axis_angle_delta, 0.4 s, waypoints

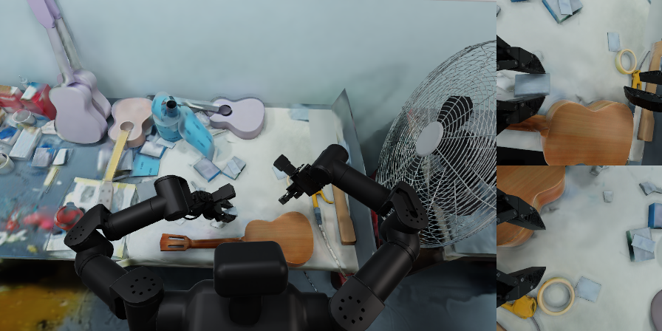R 465 -161 118, 17 20 -97, 77 -64 0, 65. L 381 65 109, 19 -49 -85, -94 -33 -1, 40. Camera -44 1 1249, 49 0 -87, 3 -100 1

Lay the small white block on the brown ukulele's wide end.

right position: 0.0 0.0 0.0; rotation: -0.27 -0.65 0.71 0.1; gripper: 6.6
left position: -4.8 -15.0 0.4; rotation: -0.80 0.30 -0.51 0.8; gripper: 2.8
